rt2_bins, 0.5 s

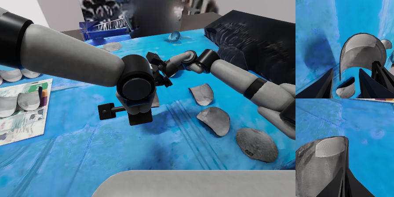R 508 60 165, -24 79 -57, 93 35 9, 5. L 390 86 175, 65 6 -76, 74 18 64, 36. Base. Camera 64 58 549, 70 -1 -72, 0 -100 1

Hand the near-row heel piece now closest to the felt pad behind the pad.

0 135 30 125 126 162 56 255 130 172 130 129 126 162 148 128 128 128
